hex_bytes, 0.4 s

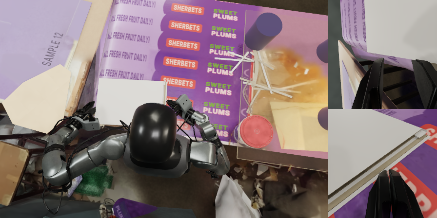R 41 919 207, -75 37 55, 64 20 74, 0. L -283 905 187, 42 51 75, -4 84 -55, 29. Camera 928, 2 98 19, 100 -2 0

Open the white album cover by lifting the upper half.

807806804800800800FFF8627FD825800800800A19
